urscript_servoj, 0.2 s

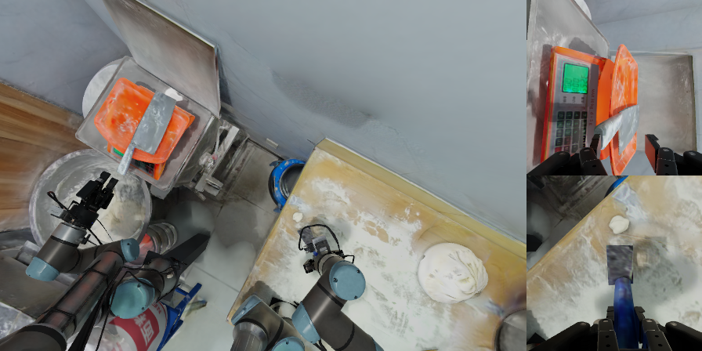R joints 69 -112 128 -103 -95 119, 323 -276 182, -8 -7 -99, 65 -76 0, 25. L joints 123 -88 157 -227 -124 104, 342 476 235, 95 -5 -32, 32 -3 95, 54. Camera 460 -9 1023, 8 1 -100, 34 -94 1
servoj([1.2081, -1.9596, 2.2389, -1.8020, -1.6640, 2.0771]) # right
rq_move(181) # right
servoj([2.1499, -1.5272, 2.7417, -3.9577, -2.1578, 1.8162]) # left
rq_move(97) # left

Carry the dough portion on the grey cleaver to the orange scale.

rq_move(254) # right
servoj([2.1118, -0.9666, 2.6886, -4.6124, -2.1474, 1.6874]) # left
